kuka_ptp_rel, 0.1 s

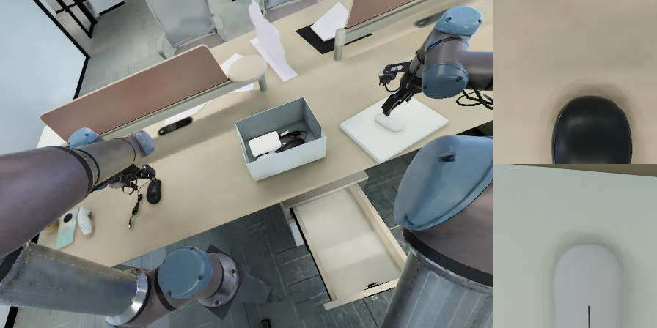R joints 97 -47 66 -116 -81 -53, 767 -21 357, 10 18 -98, -87 49 0, 87. L joints 145 -84 124 -130 -90 12, 144 729 326, 0 -1 -100, -69 72 0, 82. Camera 88 -1 1012, 35 45 -82, 49 -84 -25

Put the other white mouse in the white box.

R: PTP_REL {A1 0.04, A2 0.14, A3 -0.16, A4 0.19, A5 -0.20, A6 0.05}
R: GRIP(87.1)
L: GRIP(81.8)
